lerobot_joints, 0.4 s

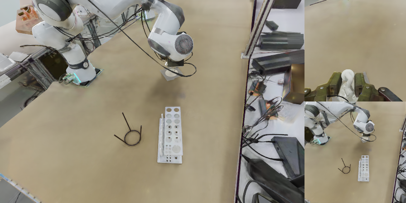R joints -25 42 33 -95 23 106 -125, 563 202 124, -39 66 -64, 86 51 -1, 23. Camera 841 -532 641, -35 56 -75, 90 41 -12
{"j1.pos": -25.2, "j2.pos": 42.0, "j3.pos": 33.4, "j4.pos": -94.5, "j5.pos": 23.2, "j6.pos": 105.9, "j7.pos": -125.5, "grip.pos": 37}

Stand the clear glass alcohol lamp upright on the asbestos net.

{"j1.pos": -24.2, "j2.pos": 44.1, "j3.pos": 33.2, "j4.pos": -94.5, "j5.pos": 22.8, "j6.pos": 108.2, "j7.pos": -125.8, "grip.pos": 0}
